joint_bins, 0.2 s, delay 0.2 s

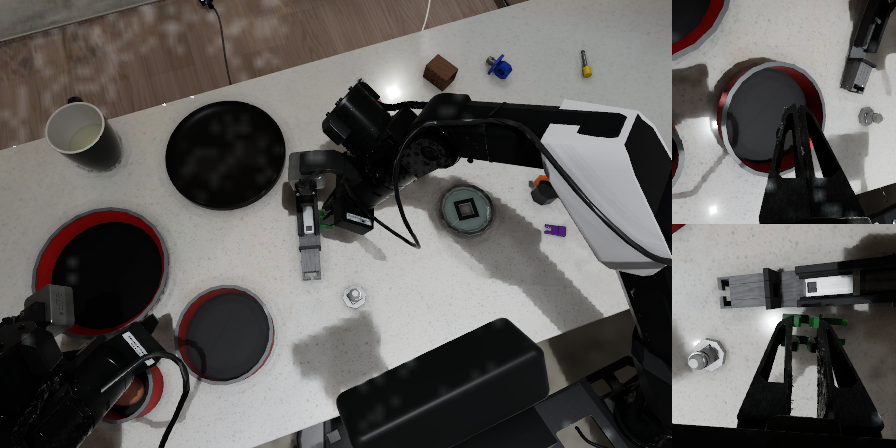R joints 34 120 -106 37 11 -29, 397 -34 93, 13 48 -87, 89 -45 -12, 14. L joints -13 77 -49 6 -12 -21, 334 226 162, 52 -41 -75, -4 -89 46, 0. Camera 186 51 718, 29 -13 -95, -41 -91 0

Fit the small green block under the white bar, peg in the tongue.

128 137 111 137 131 122 0 128 128 128 128 128 128 0
